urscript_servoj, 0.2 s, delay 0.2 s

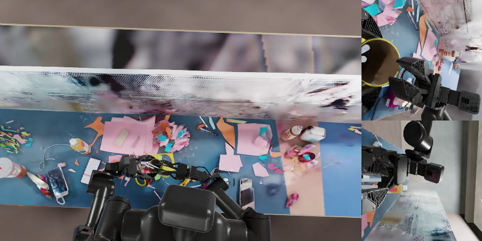R joints -3 -18 49 -78 -15 -31 39, 260 156 246, 12 99 9, 99 -12 0, 19. L joints 26 26 8 -103 7 -2 -73, 265 168 190, 21 -90 -38, -95 -28 14, 73. Camera 73 27 1489, 34 2 -94, 9 -100 1
servoj([-0.0484, -0.3097, 0.8522, -1.3627, -0.2652, -0.5374, 0.6880]) # right
rq_move(209) # right
servoj([0.4542, 0.4506, 0.1327, -1.7901, 0.1253, -0.0434, -1.2801]) # left
rq_move(78) # left

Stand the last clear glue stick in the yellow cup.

servoj([-0.0275, -0.3673, 0.8425, -1.4309, -0.2782, -0.5168, 0.6873]) # right
rq_move(205) # right
rq_move(84) # left
